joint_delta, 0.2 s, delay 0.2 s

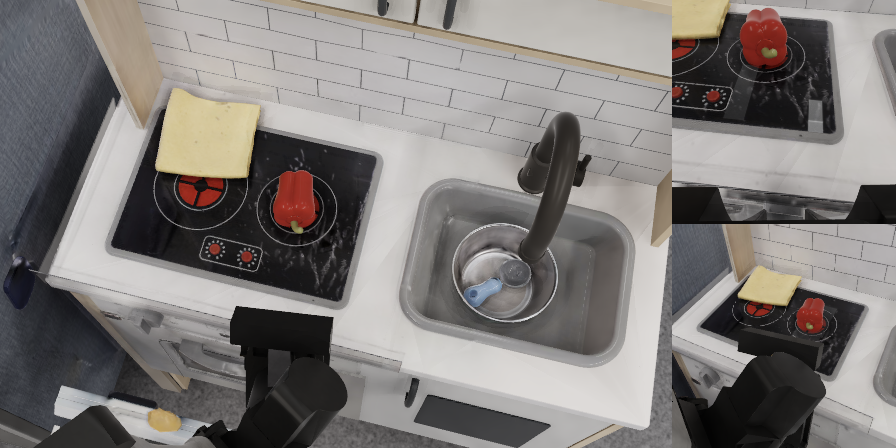R joints -32 85 6 36 -30 -27, 241 -73 32, 80 8 -60, 12 -99 2, 33. Camera 52 -166 937, 37 9 -93, 24 -97 0

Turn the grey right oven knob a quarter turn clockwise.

R499509485497488513499
